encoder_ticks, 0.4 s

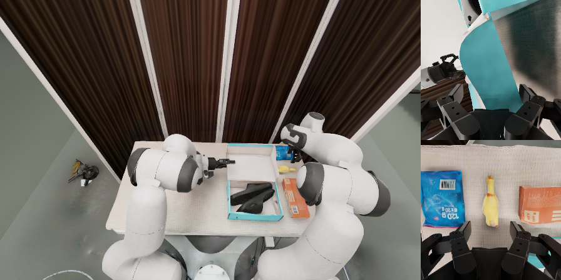R joints -17 22 1 -107 -1 129 25, 610 -422 166, -1 0 -100, -100 -8 1, 60. L joints -13 32 1 -122 -107 112 -141, 558 -68 121, 21 -95 -22, 29 28 -92, 85. Camera -61 52 1060, 65 1 -76, 6 -100 3
1860,2302,2062,836,2040,3513,2336,60,1898,2412,2064,663,830,3320,443,85

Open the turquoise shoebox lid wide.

1860,2302,2062,836,2040,3513,2336,60,1912,2422,2063,642,818,3337,371,85
